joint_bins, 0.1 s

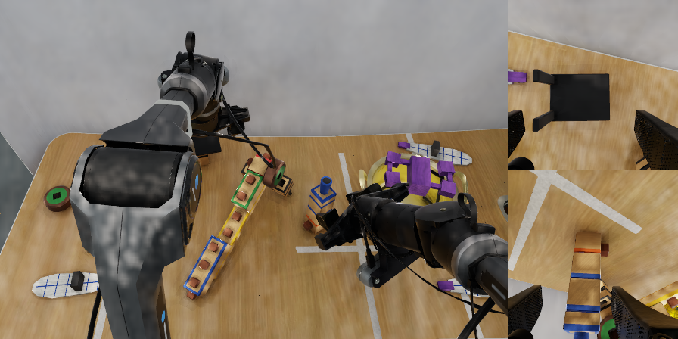R joints -9 76 -27 68 26 81, 292 -96 94, 57 35 -74, -55 83 -4, 60. L joints -6 108 -85 8 48 -21, 455 142 97, 34 7 -94, 22 -98 1, 95. Camera -51 43 661, 60 0 -80, 0 -100 0

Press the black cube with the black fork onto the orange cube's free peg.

127 128 128 129 129 127 153 128 128 128 128 128 128 244
